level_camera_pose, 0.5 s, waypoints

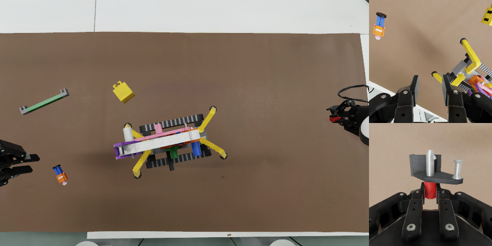R 575 705 99, -5 99 10, 40 11 -91, 21. L -390 487 -48, 33 94 2, 61 -23 76, 35. Camera 748, 0 99 11, 100 0 0
R644676275495599510540511409021 L403622238533594502561477576035

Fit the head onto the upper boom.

R644665275496599511540511409000 L403622238533594502561477576036
